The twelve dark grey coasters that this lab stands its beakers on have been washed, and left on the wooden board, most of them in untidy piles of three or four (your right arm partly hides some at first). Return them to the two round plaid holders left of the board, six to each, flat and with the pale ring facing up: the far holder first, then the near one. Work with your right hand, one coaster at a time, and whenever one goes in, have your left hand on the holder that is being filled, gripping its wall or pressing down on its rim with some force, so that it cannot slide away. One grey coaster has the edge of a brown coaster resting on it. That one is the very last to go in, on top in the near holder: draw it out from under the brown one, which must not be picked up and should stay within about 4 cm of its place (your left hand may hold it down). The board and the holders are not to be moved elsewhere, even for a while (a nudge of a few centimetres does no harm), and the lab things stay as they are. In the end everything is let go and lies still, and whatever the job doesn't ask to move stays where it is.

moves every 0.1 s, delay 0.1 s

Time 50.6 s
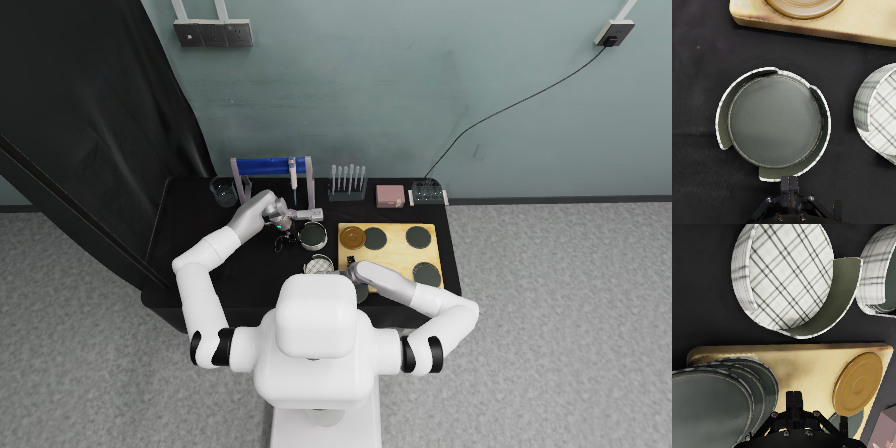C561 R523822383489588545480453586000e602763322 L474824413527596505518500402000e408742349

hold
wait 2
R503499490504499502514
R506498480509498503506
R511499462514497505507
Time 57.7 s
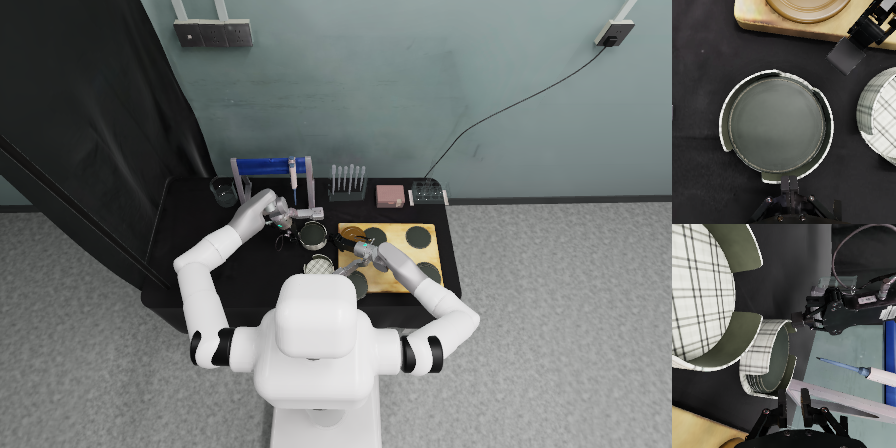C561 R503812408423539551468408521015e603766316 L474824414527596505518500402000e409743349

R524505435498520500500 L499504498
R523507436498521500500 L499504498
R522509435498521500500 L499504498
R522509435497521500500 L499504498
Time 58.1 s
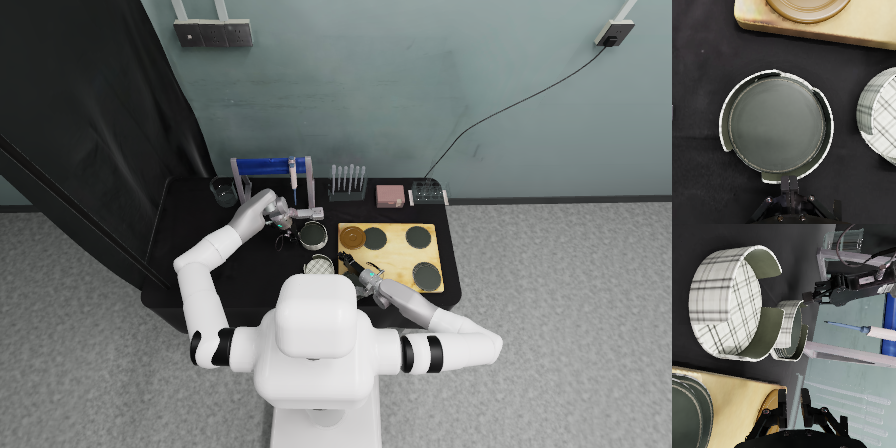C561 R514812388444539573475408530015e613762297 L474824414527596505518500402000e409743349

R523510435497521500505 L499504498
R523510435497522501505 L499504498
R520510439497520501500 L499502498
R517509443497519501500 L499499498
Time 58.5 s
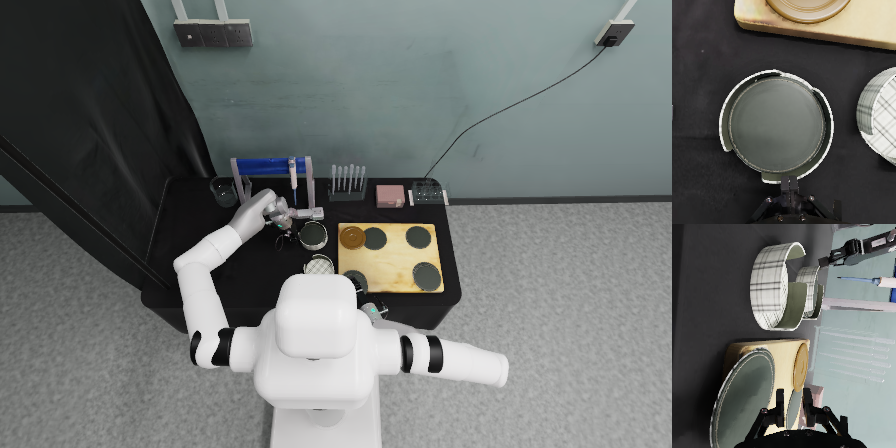C561 R524814367467540586484408536019e615762284 L474824414527596505518500402000e409743349

R513508458497514500500
R508507469497509500500e489504464
R505502485499505500500e493501475
R503504492
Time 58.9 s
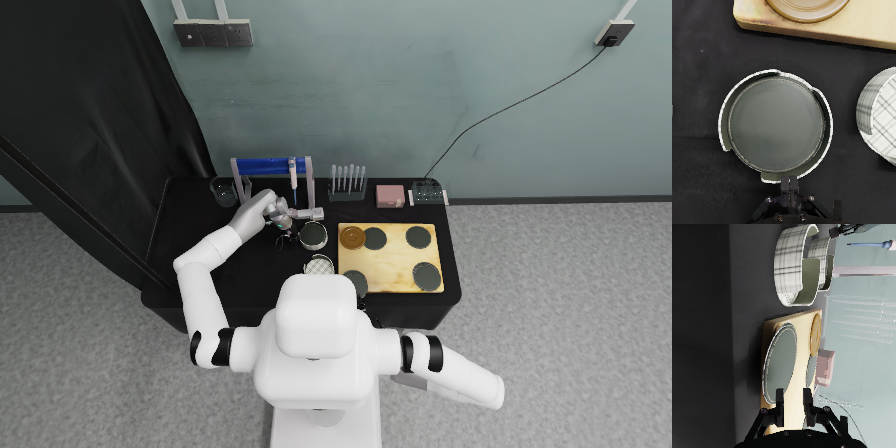C561 R529817350485542590493409541019e611765271 L474824414527596505518500402000e408742349

hold
hold
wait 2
R500510503
R500521505
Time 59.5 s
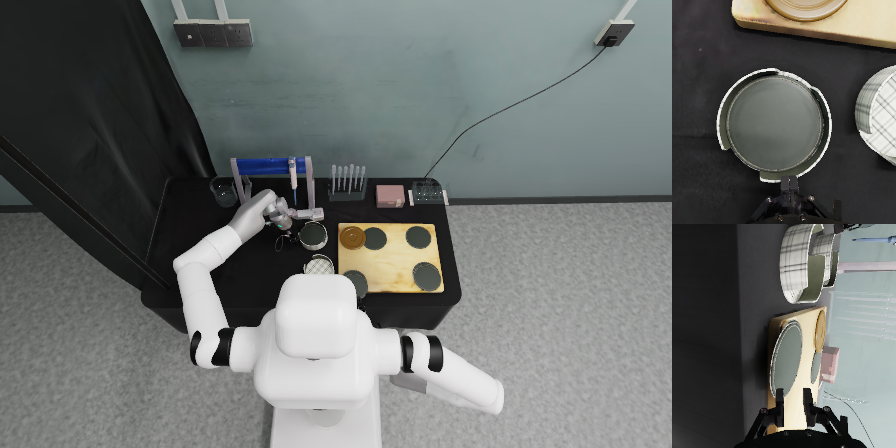C561 R530818349487542590493409542019e609765268 L474824413527596505518500402000e408742349

R500521506
R499514506e491505489
R498507509e492505489
R499505510
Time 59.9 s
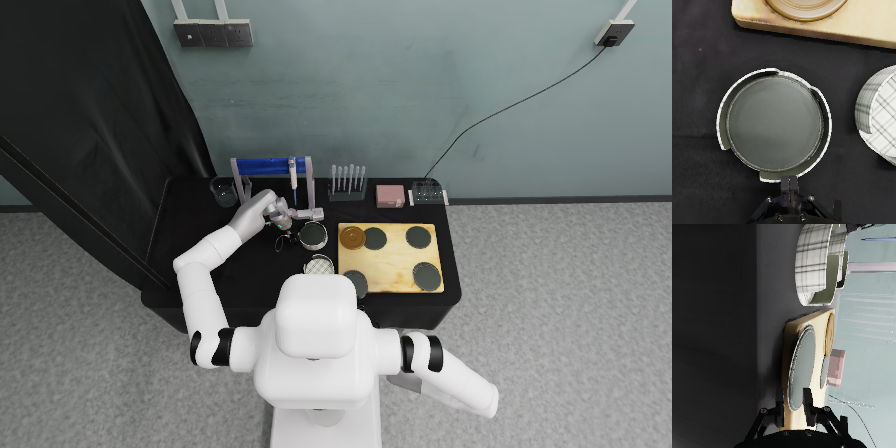C561 R529824351486542590493409542019e607768266 L474824413527596505518500402000e408742349

R499503511
R498501511
R499500507501499500481
R499499503501499500481e496501491
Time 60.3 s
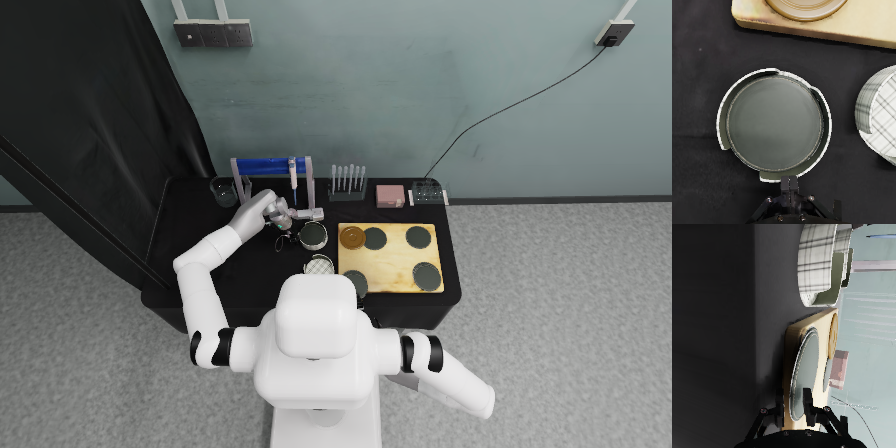C561 R529826355487543590493409542015e605769266 L474824413527596505518500402000e408742349

R499499501500500500489e495500489
R501503498498501501493
R501494498499500500493
R501486498499500500493
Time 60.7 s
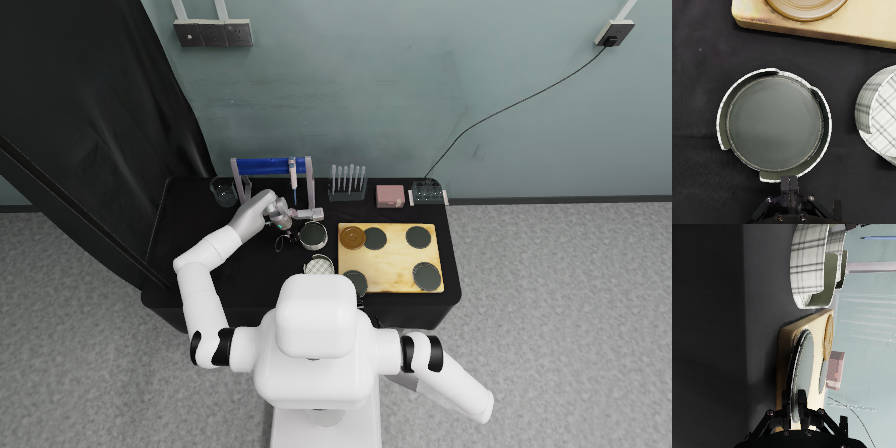C561 R529824356486541590494409541008e604769263 L474824413527596505518500402000e408742349

R499470501508499502493
R497458504516499503494e498493482
R488469520512491502500e503497500
R479481539506483501500
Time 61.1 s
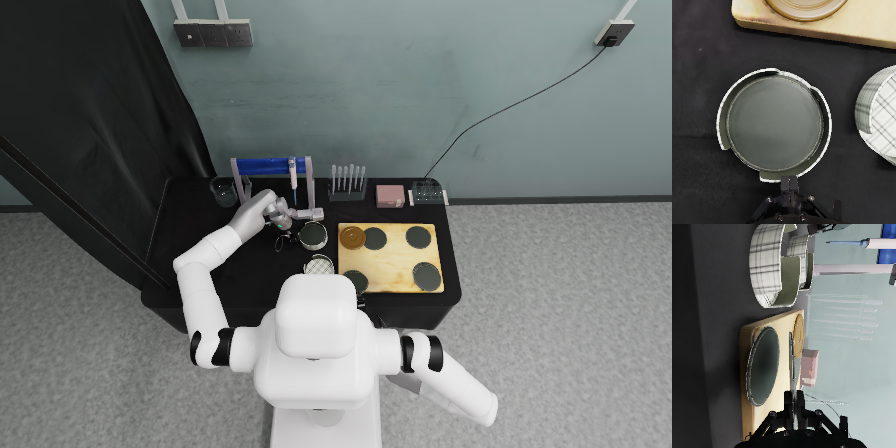C561 R527813357482530594494405530004e606767263 L474824413527596505518500402000e408742349

R475486556504478499500
R472490560501476498500
R473491562500476498498
R473490563501476498498
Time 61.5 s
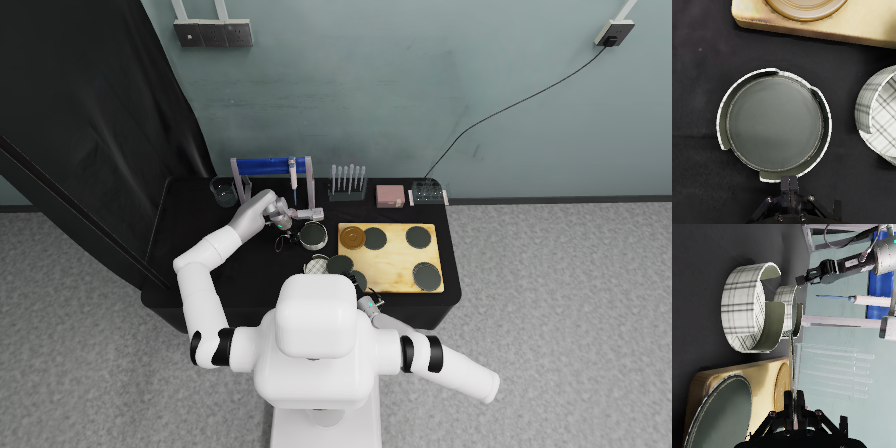C561 R516811376453531583486405527004e608768278 L474824413527596505518500402000e408742349

R474491564501476498498
R473491564501476498497
R475492561501478497497
R475494556500480497497
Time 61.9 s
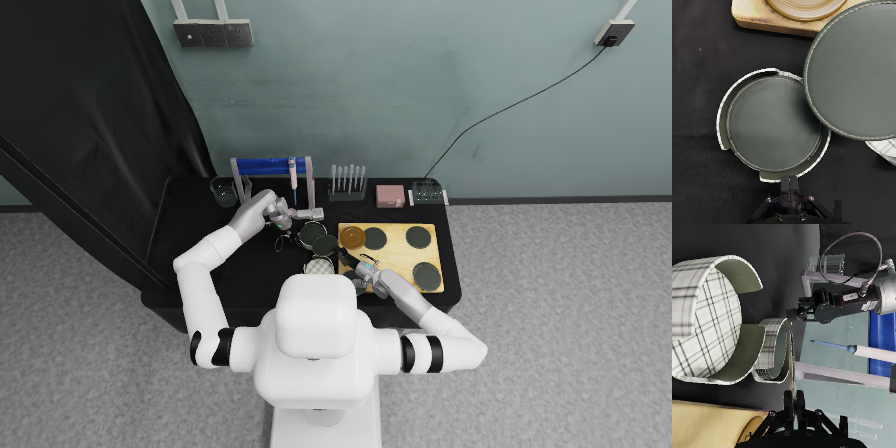C561 R506810396430533564477406523004e605772297 L474824413527596505518500402000e408742349

R478499539499488496497
R482502526498496495497
R488503508498498497497
R495499502
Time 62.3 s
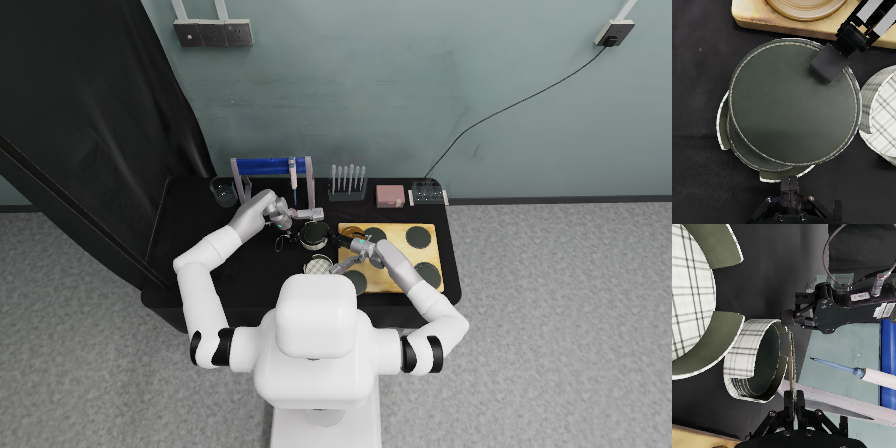C561 R497810412422539549467408521004e595773316 L474824413527596505518500402000e408742349

hold
hold
hold
hold
hold
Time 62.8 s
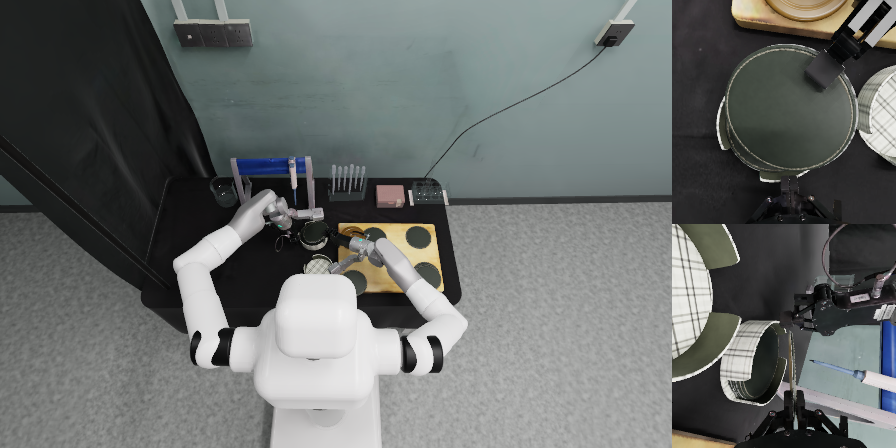C561 R497810413422539549467408521004e594773317 L474824413527596505518500402000e408742349

hold
R496505501 L500502500
R492509503 L500504500
R491511504 L500505500
R492510504 L500505500
R494508504 L500505500
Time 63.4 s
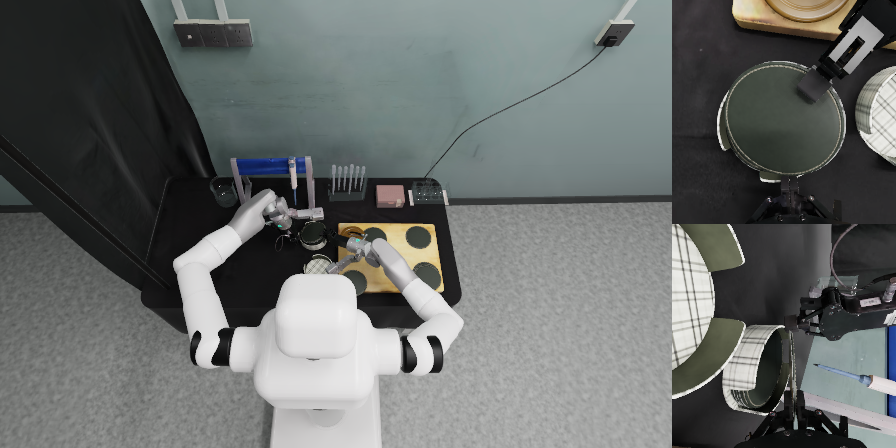C561 R495813414422539548467408521004e592774318 L474824413527596505518500402000e408742349

R495507503 L500505500
R497504502501500500514 L499505499
R498502500500499500512 L499505499
R500500499500500500510 L499505499
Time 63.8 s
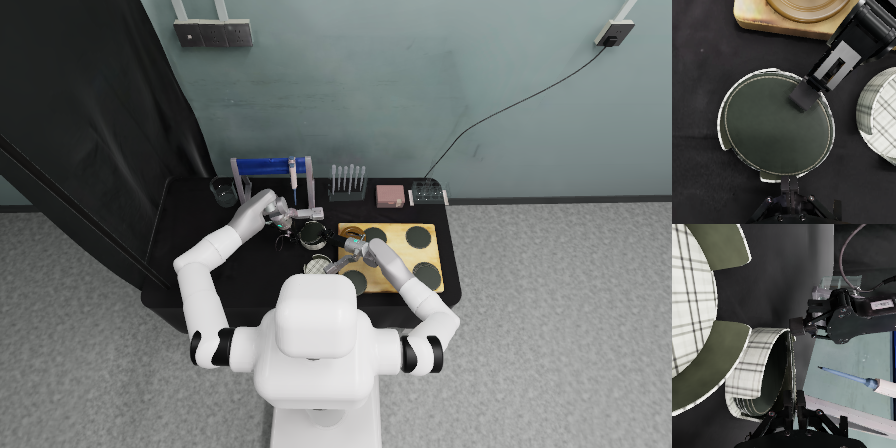C561 R493816415422539548467408520009e590775319 L474824414527596505518500402000e409742349

L499505499
R510500494 L500505499
R520501489 L499505499
R529490482500502500500 L499505499
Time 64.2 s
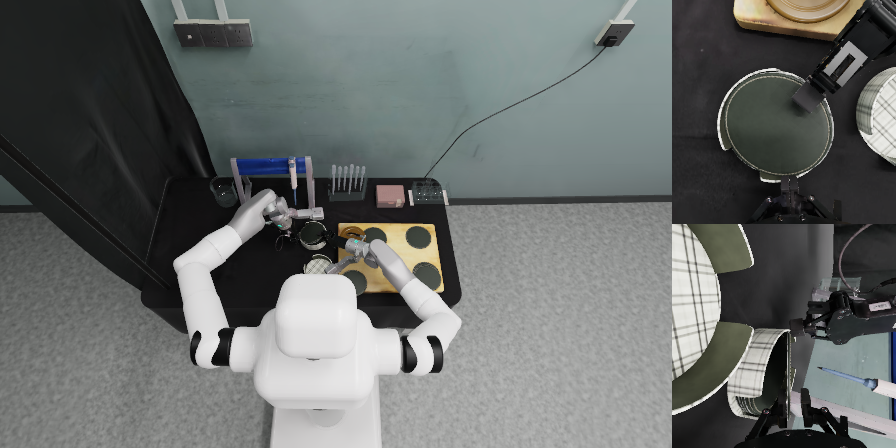C561 R495816413422539549467408520015e592774317 L474824414527596505518500402000e409743349

R532478476500504500500 L500505499
R533487459499514500500 L499505499
R532501443499523500500 L499505499
R527512428497525500500 L499495499
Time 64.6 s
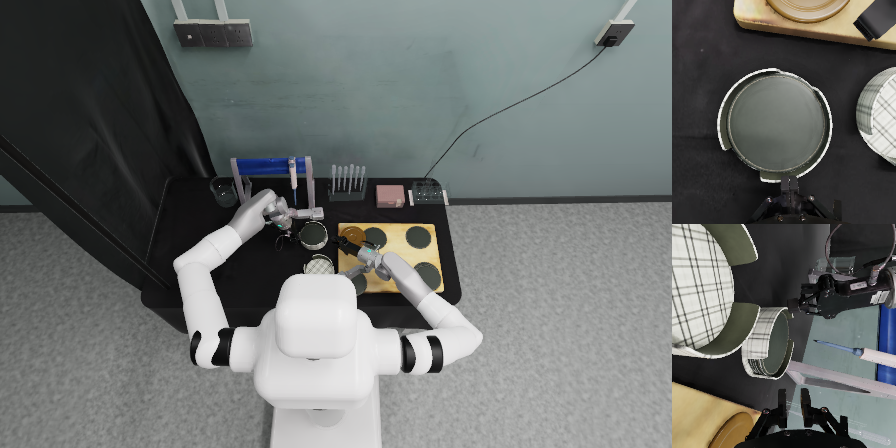C561 R508810403431539561470408525015e604770304 L474824414527596505518500402000e408742349

R526512429497526500500 L500485499
R525512429497526500505 L502481486500503500500
R525513429497526500505 L504483474501507499500
R524513432497525501500 L505492456500511499500
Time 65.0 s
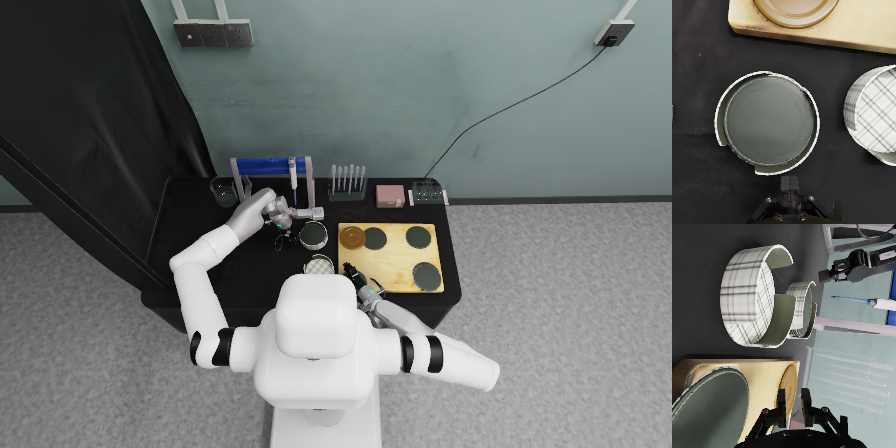C561 R520814377460540583481408535017e610768280 L475819410527596504515500401000e405741348

R522513435496524501500 L506498445500513500500
R516511451497518501500 L507502443500512501500
R510508465497512501500 L507502448500511500500
R506505483498506500500 L505501462500509500500
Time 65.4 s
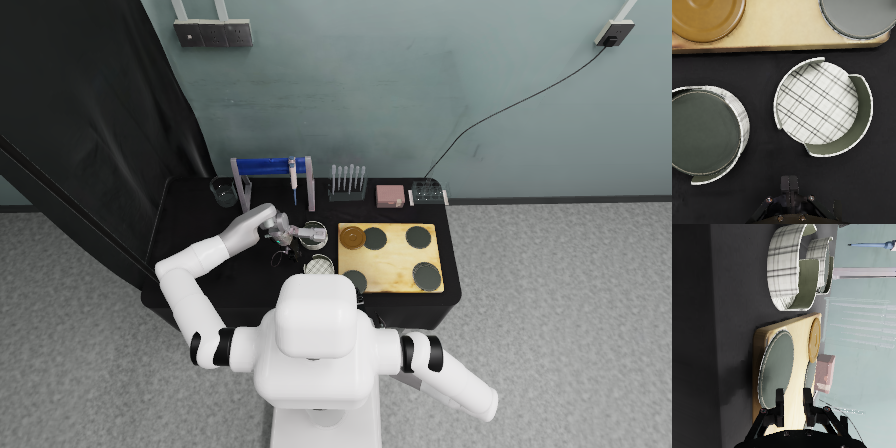C561 R528817357484541590492409540019e606768264 L476817392528596501501500400000e397740343

R501503493e493499484 L502501473500506500500
Re495499488 L501501487
R502501498 L500502496
hold
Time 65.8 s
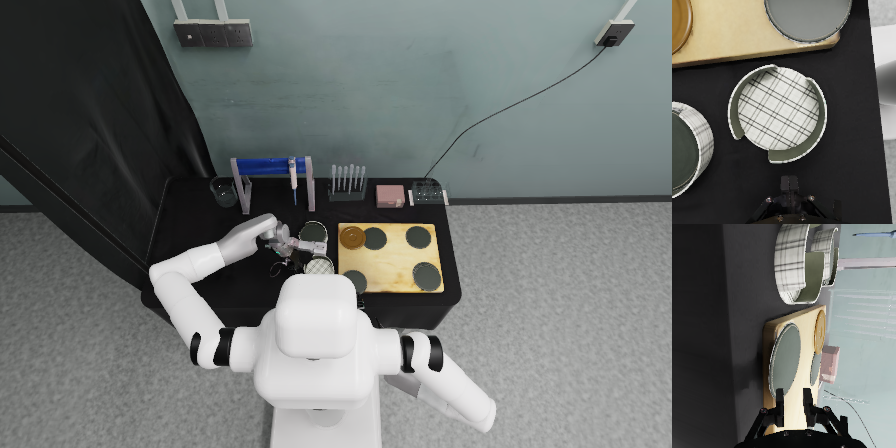C561 R529818353488542590494409542019e603767259 L478817381528596498492500400000e393740340

hold
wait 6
R499511503 L506507497
R498522505 L512515495
R499521507 L510517494
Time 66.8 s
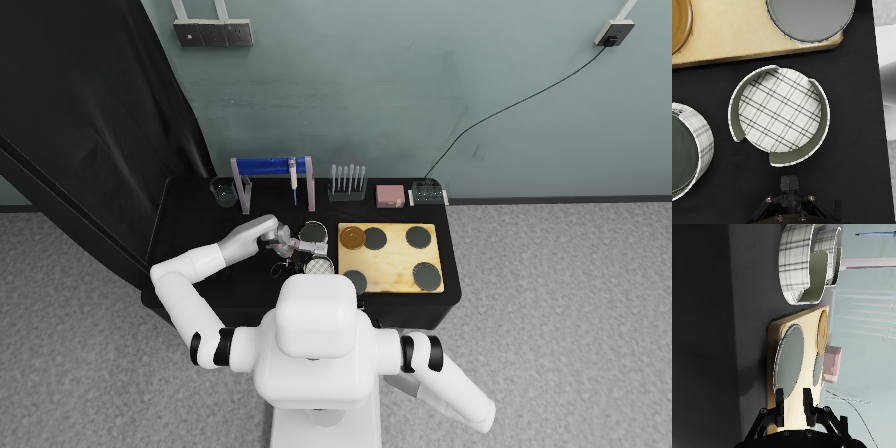C561 R529821353488543590495410542019e602768258 L479819381528596499492501400000e394741340

R500515507 L504515497
R499507509e491506496 L500508499
R498504511e491506497 L500503499
R499503511
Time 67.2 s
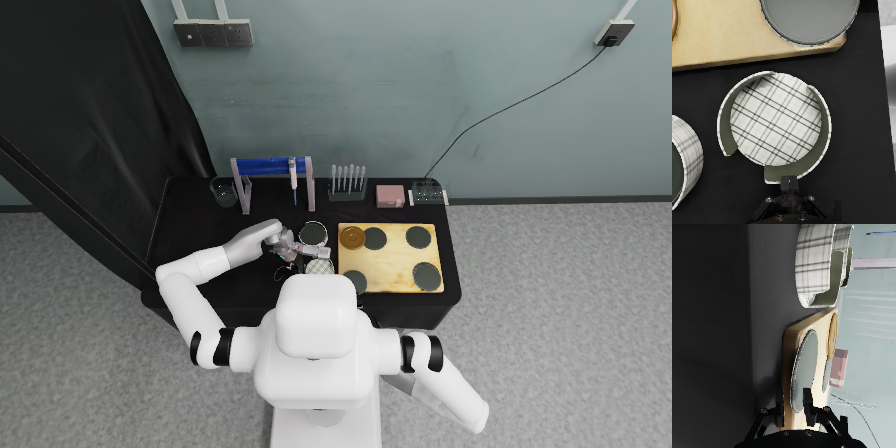C561 R528826356488543590494409542019e599771258 L481823380528596498492500400000e396744341

R499503511
R499501508501500500481
R500500503501500500481
R500500501500500500489
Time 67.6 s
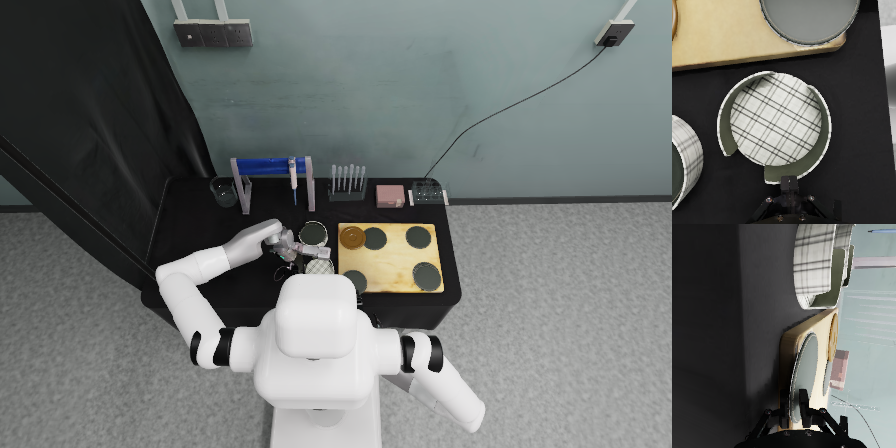C561 R528827360489542590494409542010e598772259 L481823380528596498492500400000e396744341

R500501500499500500492
R500492500499500500492
R500484499500500500493
R499470501508500502493
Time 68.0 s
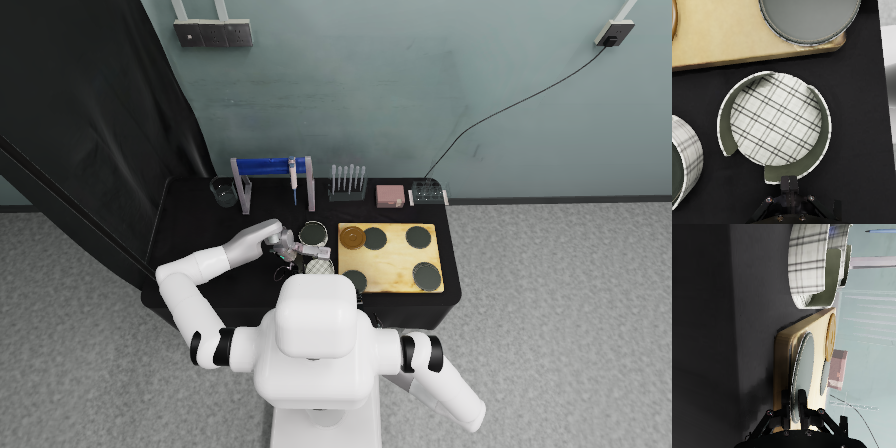C561 R528825360489542590494409542008e598772259 L481823380528596498492500400000e396744341

R499461501514500503494
R492468504511490502500
R485475509507480500500e526482515
R482485514503473499500e532479528
